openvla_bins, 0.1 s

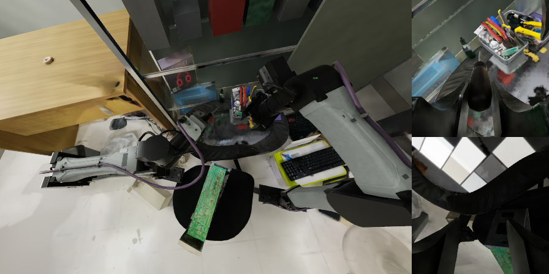R 178 -60 478, -3 8 100, 73 68 -3, 51. L -11 -57 419, 61 -73 31, 77 64 -2, 24. Camera 657, -10 -35 -93

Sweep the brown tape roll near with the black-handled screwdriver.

134 128 126 131 134 123 153 119 121 124 124 127 123 0
